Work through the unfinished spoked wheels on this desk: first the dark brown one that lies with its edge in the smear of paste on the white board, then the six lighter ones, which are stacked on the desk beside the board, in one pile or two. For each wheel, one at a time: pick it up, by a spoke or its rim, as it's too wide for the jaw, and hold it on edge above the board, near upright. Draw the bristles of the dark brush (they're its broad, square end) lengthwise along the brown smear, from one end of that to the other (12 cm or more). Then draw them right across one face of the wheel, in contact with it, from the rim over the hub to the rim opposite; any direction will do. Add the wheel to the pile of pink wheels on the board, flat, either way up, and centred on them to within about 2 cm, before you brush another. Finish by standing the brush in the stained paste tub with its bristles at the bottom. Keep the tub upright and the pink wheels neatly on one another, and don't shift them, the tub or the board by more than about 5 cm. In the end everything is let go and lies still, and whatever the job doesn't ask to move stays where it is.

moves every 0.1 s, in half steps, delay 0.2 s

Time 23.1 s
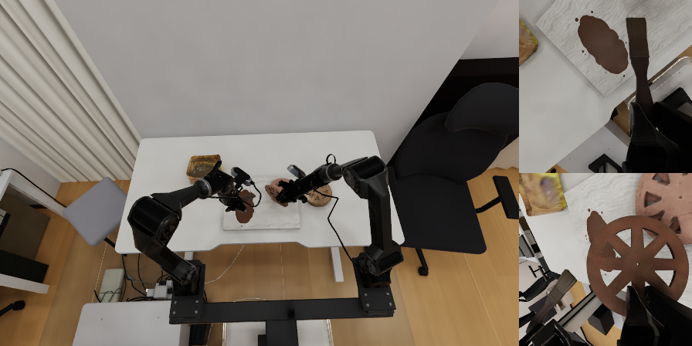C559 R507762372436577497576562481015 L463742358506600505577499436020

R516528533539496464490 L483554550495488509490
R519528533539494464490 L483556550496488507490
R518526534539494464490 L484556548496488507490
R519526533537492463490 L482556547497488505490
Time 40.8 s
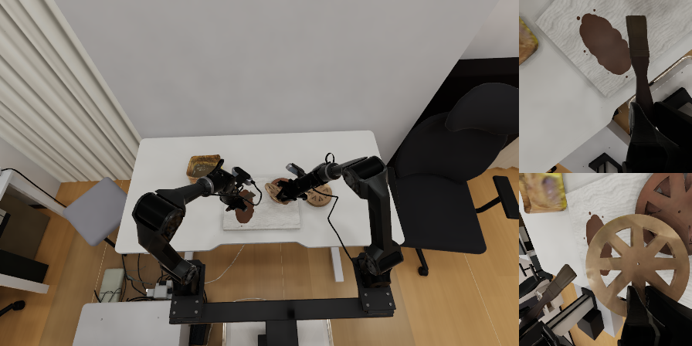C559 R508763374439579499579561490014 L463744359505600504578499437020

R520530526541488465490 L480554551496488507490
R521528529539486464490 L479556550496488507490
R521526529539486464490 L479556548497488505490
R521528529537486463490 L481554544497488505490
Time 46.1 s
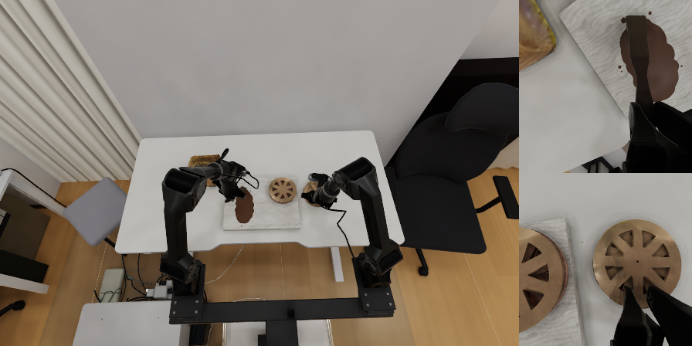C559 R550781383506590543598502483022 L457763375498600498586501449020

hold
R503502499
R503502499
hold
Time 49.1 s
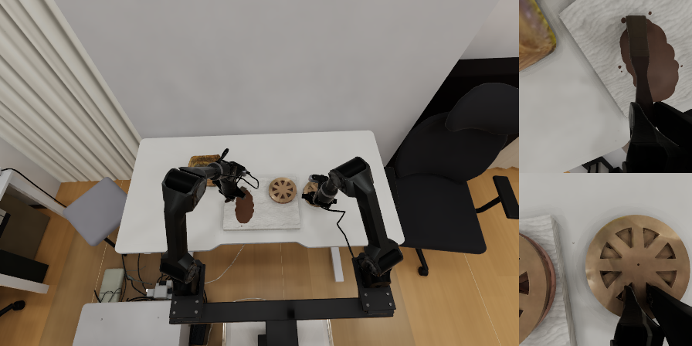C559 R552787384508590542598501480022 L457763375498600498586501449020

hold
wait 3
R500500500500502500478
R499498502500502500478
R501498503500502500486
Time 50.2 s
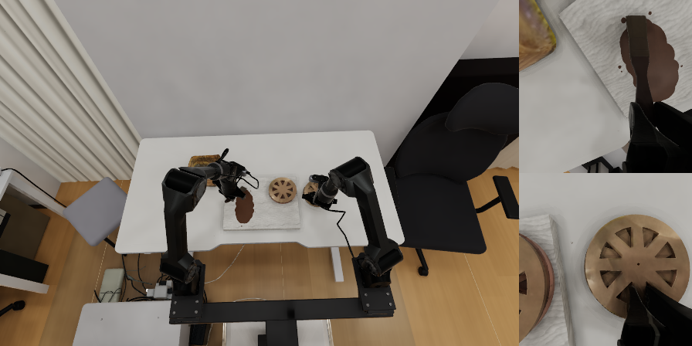C559 R552787384508590542598500480014 L457763375498600498586501449020

R473450491491502518490
R454440480484502530490
R464458483485502524490
R459460479481502528490
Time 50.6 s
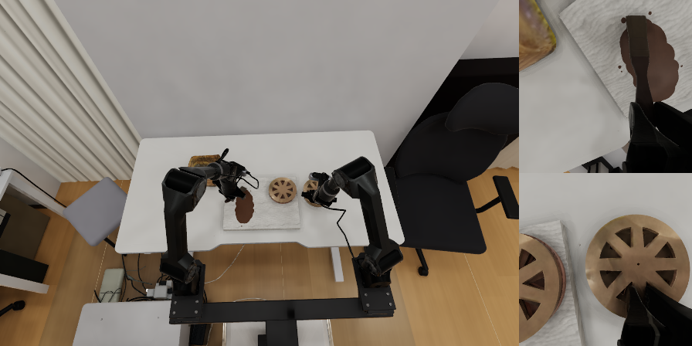C559 R548780383501592539597508479014 L457763375498600498586501449020

R450454474478502534490
R440444473474502541490
R432442476474500545490
R431444477472500544490
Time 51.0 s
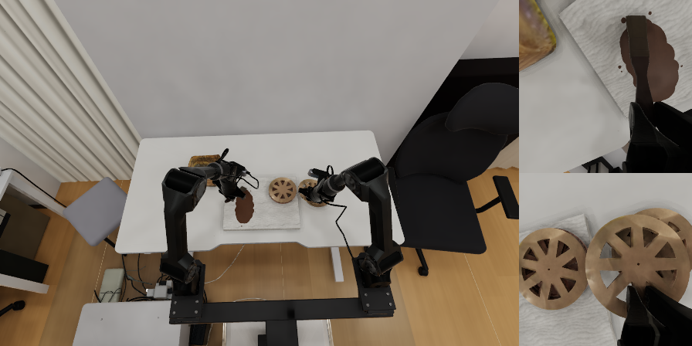C559 R541773379486595528595521476014 L457763375498600498586501449020

R430446479474498545490
R431448477472496544490
R432450478472494544490
R432452478471492546490
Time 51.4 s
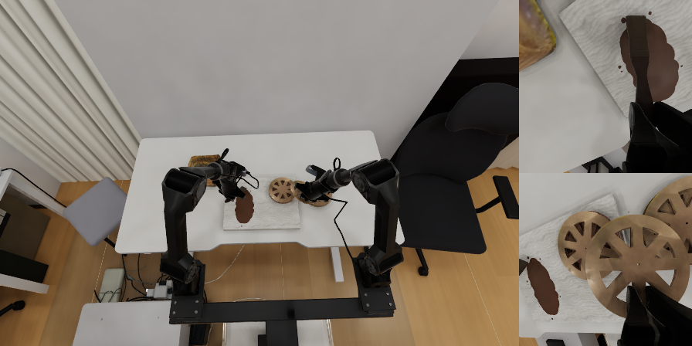C559 R532767376467593516588537471014 L457763375498600498586501449020

R434452479471492546490
R435458477472490544490
R437464474471488543490
R439466475471488543490 L501508498
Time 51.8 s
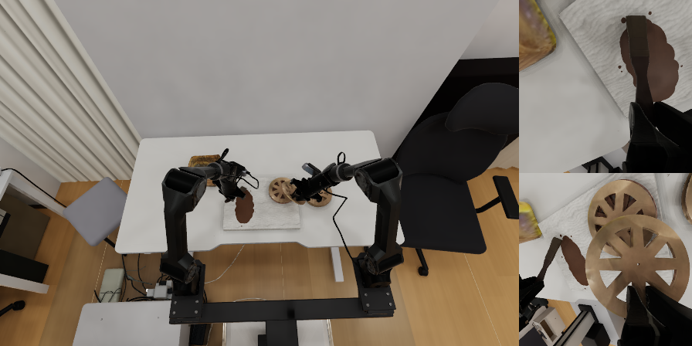C559 R521760373445584501578552465014 L457763375498600498586501449020

R440466476470488545490 L500518496
R442468477470486545490 L498530495
R442468477470486545490 L498536495
R450472479474486541490 L499526472
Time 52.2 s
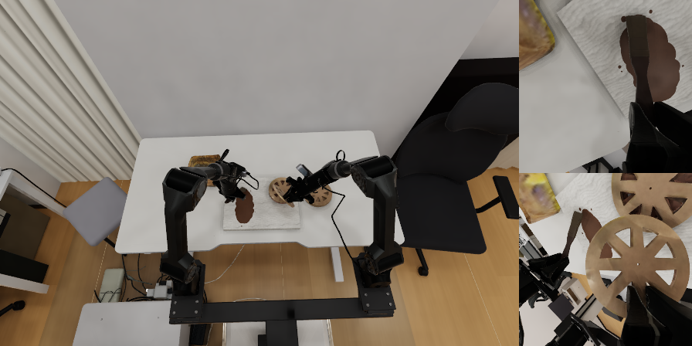C559 R512756369429569485568561459014 L457765375498600498586501449020

R457474482477488535490 L498512452
R472478488487492525490 L499506428498500499490
R483482493492494516490 L498502413
R491484495497496510490 L497500424
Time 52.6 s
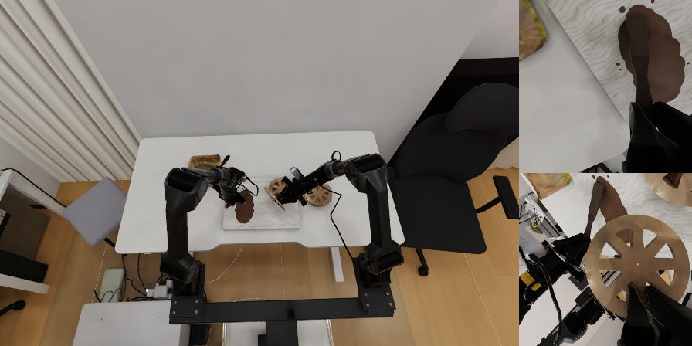C559 R505754366419551472558567454014 L457769371499600500586501449020

R495486497498496508490 L499500425
R495486497499498506490 L500498423
R495486497499498506490 L498498434
R496490498 L499496432
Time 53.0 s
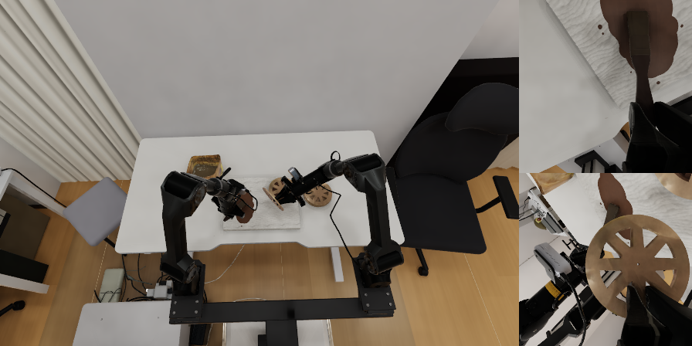C559 R504753366417548471556568453014 L456769357498600497586500448020

R498492499 L501496428
R498496499 L501496437
L502496436
L502496431
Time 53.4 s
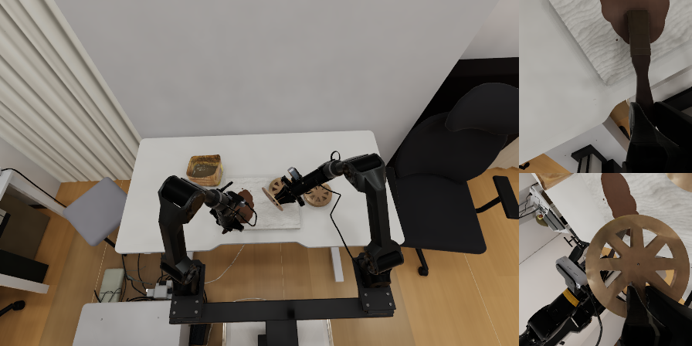C559 R503752365417546470555569453014 L456769344497600497585501448020

L503496443
L513478475505504496490
L527460505507510490490
L544466532511520488490
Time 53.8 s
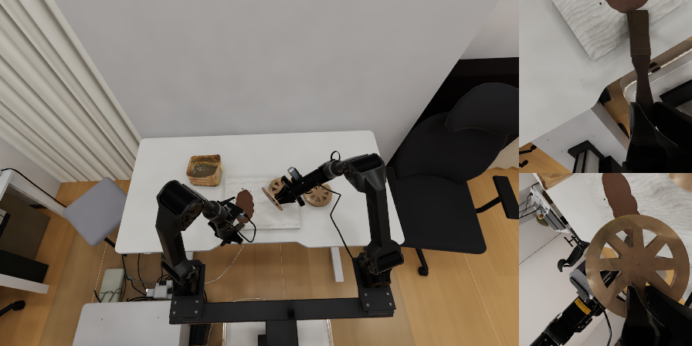C559 R503752365417546470555569453014 L456768333497600498585501447020

L556480549514526487490
L547490547512522490490
L550494551513522489490
L554498553514524490490
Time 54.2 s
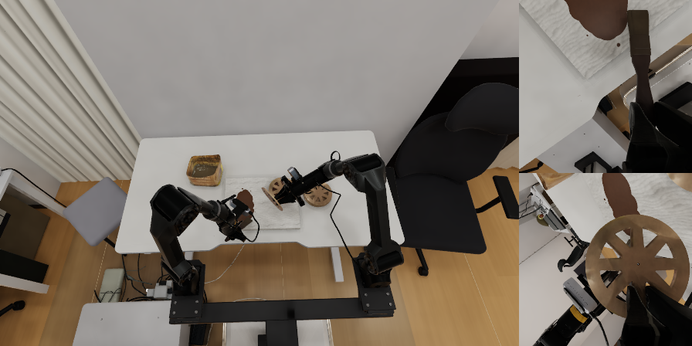C559 R503752365416546470555569453014 L462765338503600504579500438020

L549500548514522490490
L546496546514518491490
L541496542511518492490
L539494538511518492490
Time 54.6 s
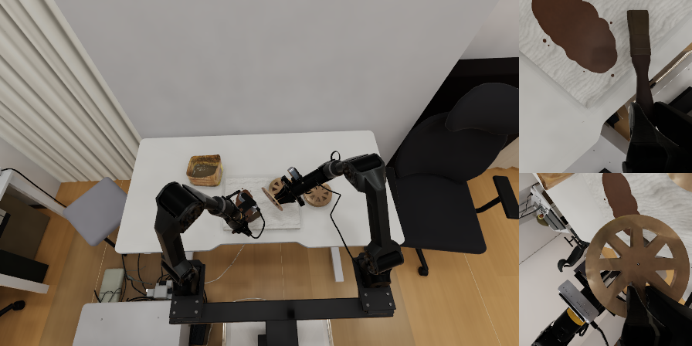C559 R503752365416546470555569453014 L469765345510599510571500429020

L534494534510514494490
L526494525507508495490
L521492520505502496490
L519488516
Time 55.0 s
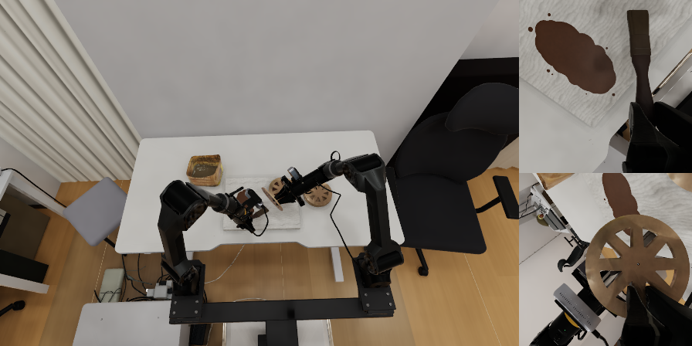C559 R503752365416546470555569453014 L474765350513598513564502423020

L519486516
L518484514
L515484510501500498490
L513484509
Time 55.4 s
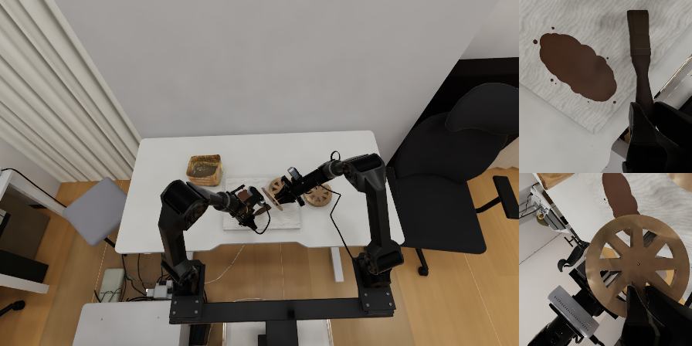C559 R503752365416546470555569453014 L476763352514598514563502422020

L510486507
L510488507
L508490506
L508490506
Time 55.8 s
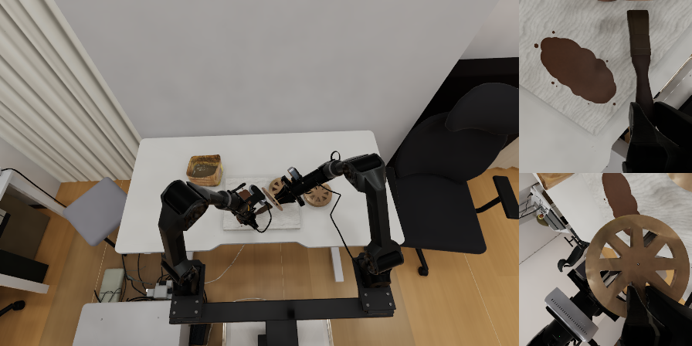C559 R503752365416546470555569453014 L477763353514598514563502422020

L506490505
L506490505
L507492504
L505494503
hold
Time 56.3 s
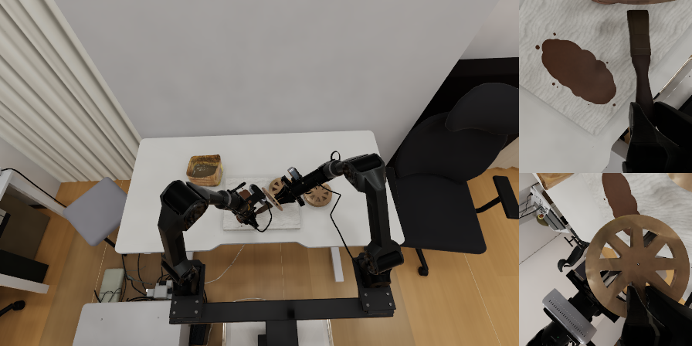C559 R503752365416546470555569453014 L477762353514598514563502422020

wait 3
L503500504
L506498505
L508486506
L507476504
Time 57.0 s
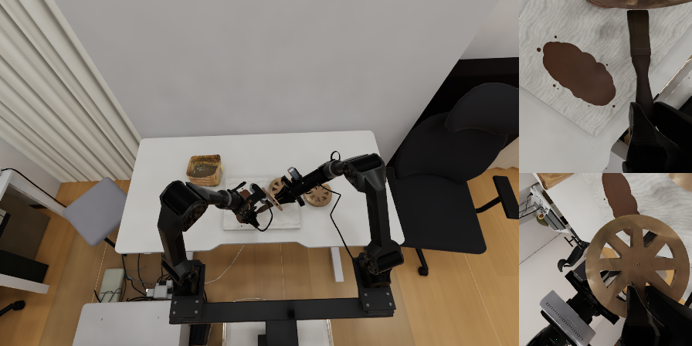C559 R503752365416546470555569453014 L478761354515598515563502422020

L502454501
L499436497
L497426496
L497422496
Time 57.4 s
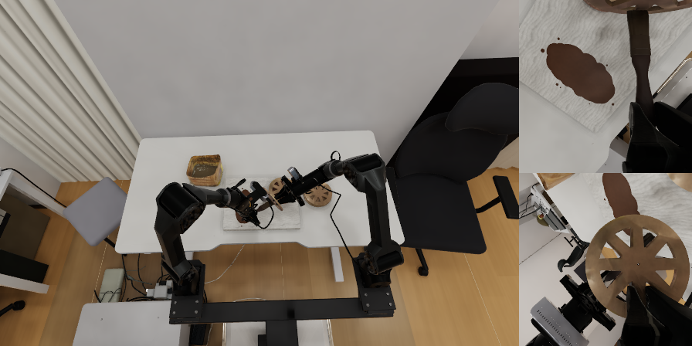C559 R503752365416546470555569453014 L478756354514598514563502423020

L497422496
L497420496
L497420496
L497420496
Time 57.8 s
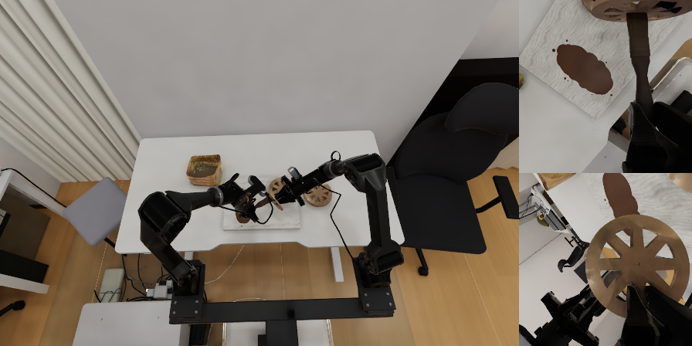C559 R503752365416546470555569453014 L477742352514598514563502423020

L480434483
L460446468
L468470474
R503506504506500497490 L466500475
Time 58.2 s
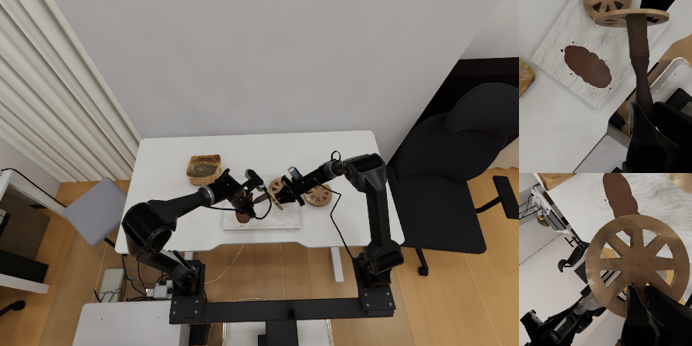C559 R503752366416546470555569453014 L475731351515598515563502423020

R505510507511500492490 L466518478
R508516515524500483490 L463532494495494506490
R509520521534500477490 L464540513494488508490
R511524522541496474490 L473544534492484507490
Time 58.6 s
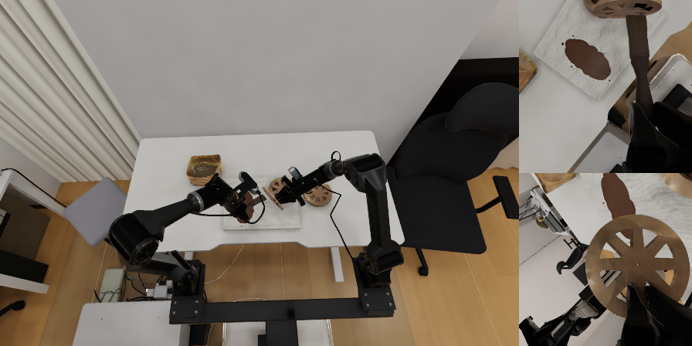C559 R504753367418550473557569455014 L469730346514598514563502423020

R513528523543496473490 L478550543491482509490
R515528524544494471490 L481550549491482509490
R516528526543494469490 L486548553492482507490
R515526528543492469490 L485548555495482506490
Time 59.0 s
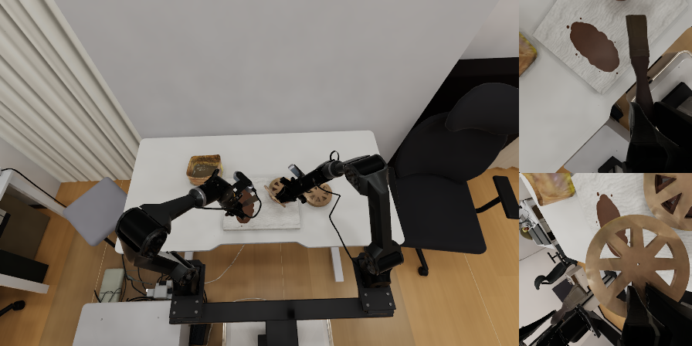C559 R506757369425565483566569470014 L465735350509599510569501428020

R516526529543490469490 L485550555495484506490
R517526527543488469490 L484552553495484506490
R516526529542488468490 L484554553495484506490
R518526530542488468490 L482554552495486506490
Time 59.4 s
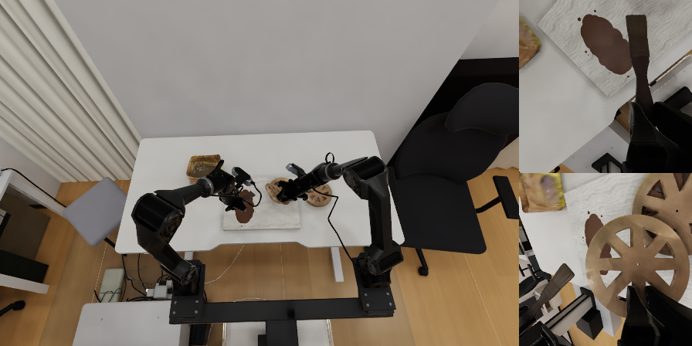C559 R508762373438578497578561488014 L463743358504600506576500434020

R517524532542488468490 L482556552495486506490
R517524532540486467490 L481556549495486504490
R516522533540486467490 L482556547495488504490
R516522533538486466490 L482554543495490504490
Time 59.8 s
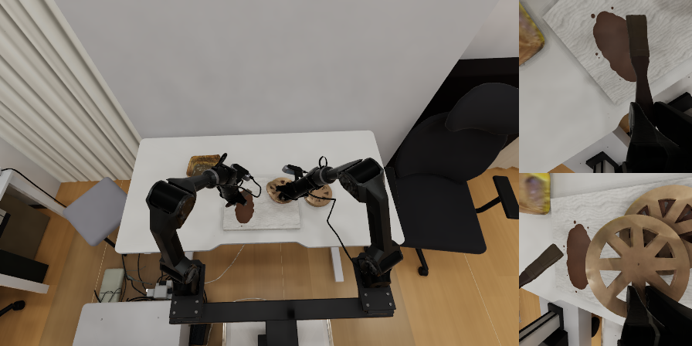C559 R511767377452587510588547506014 L461751366501600501581500441020

R520526531539484464490 L483550541497490505490
R520530531537484463490 L485542533498492504490
R520528531537484463490 L486536527499494502490
R518528530535486464490 L487528520
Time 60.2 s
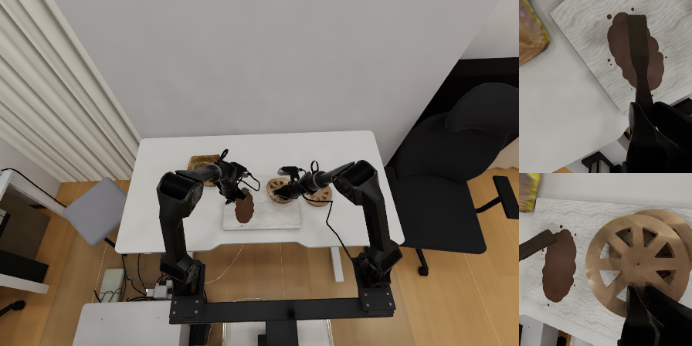C559 R513770381466591524593529521014 L459759372499600498584499446020

R516526529530486468490 L490522515
R510516523521492477490 L492516511
R505512521514498487490 L494512508
R500510518508500493490 L495510506
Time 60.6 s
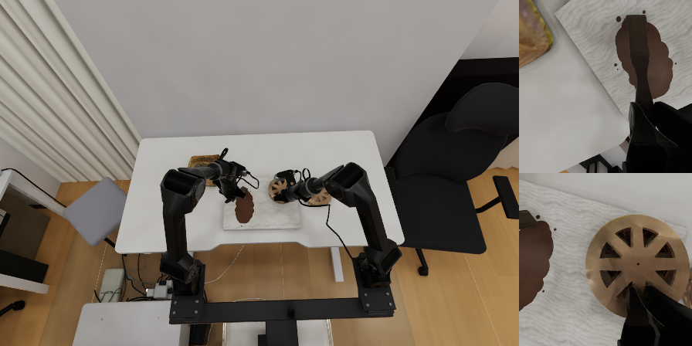C559 R516775383480591536594507533014 L458762374499600497586499448020

R501512516507500495490 L493510505
R499514515506500497490 L493510505
R499514515506500497490 L493510505
R497512514506500497490 L495508504
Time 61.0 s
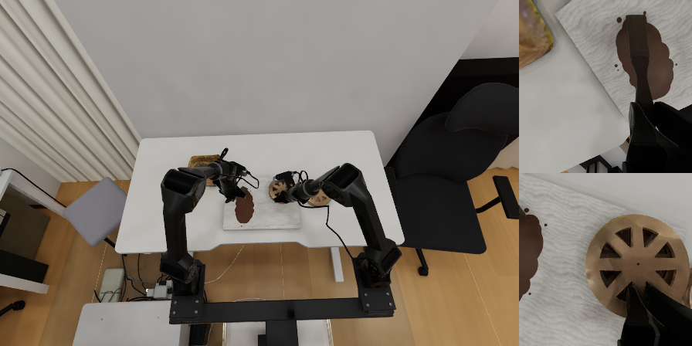C559 R516778384484591538594502534014 L458762375499600498586499448020

R497506514506502497490 L496504503
R495502513
R497500510
R497500510
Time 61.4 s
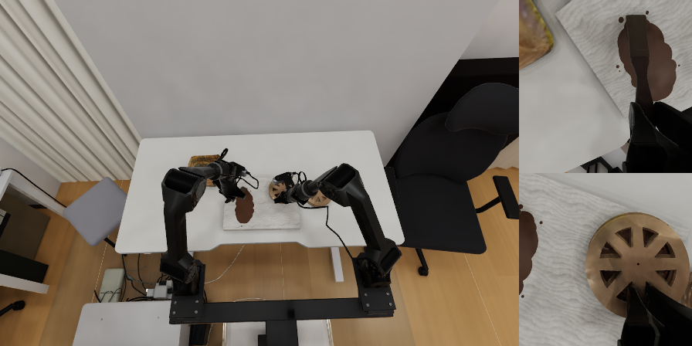C559 R516780385485591539594501535014 L457763375499600498586500449020

R500500509
R500500509
R500500509
R499500506
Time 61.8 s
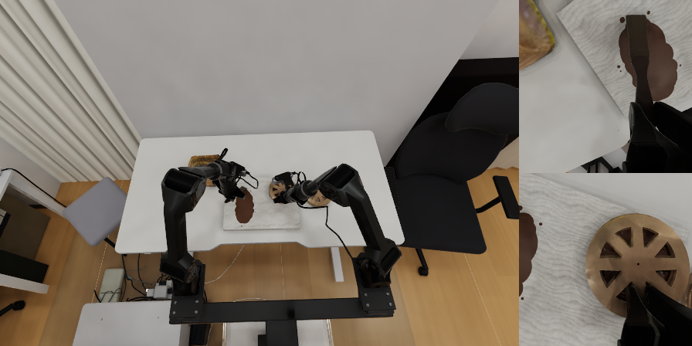C559 R516780385485591539594500534014 L457763375499600498586500448020

R500500504
hold
hold
hold
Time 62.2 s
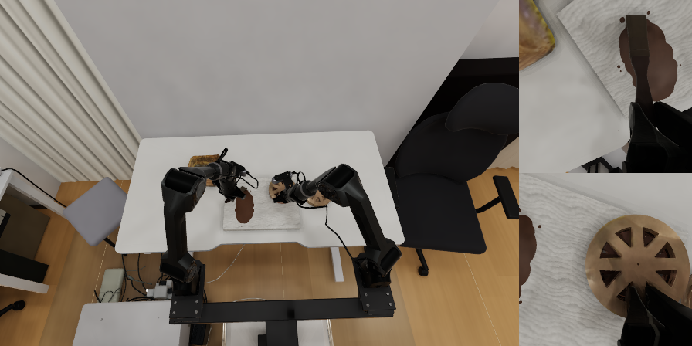C559 R516780386486590540594499534014 L457763375499600498586500448020

R502498501500500500514
R502498501500500500508
R502486501501498503500
R503474499
R531472496502498501500
R557474494504498497500
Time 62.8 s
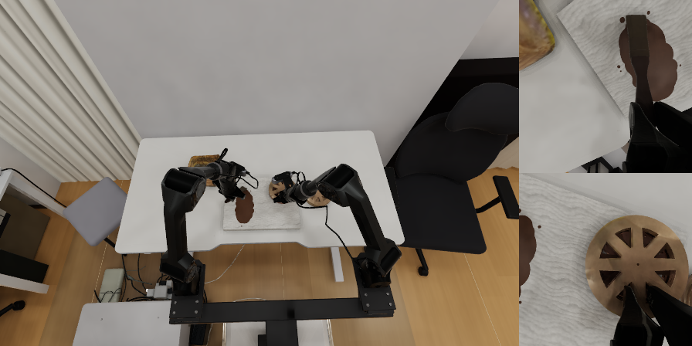C559 R516779386486590541594499534022 L457763375499600498586500448020

R581486492502500496500
R589492494500502496500
R585494497500502496500
R583494496501504498500
